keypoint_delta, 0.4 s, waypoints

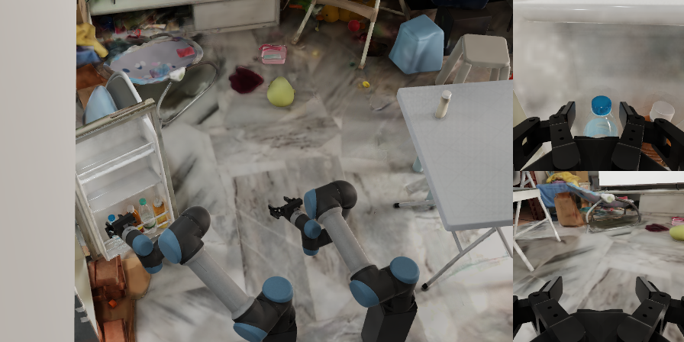R 102 2475 1891, -55 29 78, 82 5 56, 85. L -620 2268 1630, -58 39 72, 77 -2 64, 52. Camera 2800, 0 76 65, 100 0 0

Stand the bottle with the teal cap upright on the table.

R500500500496500497504500503 L636498522532498512514500521
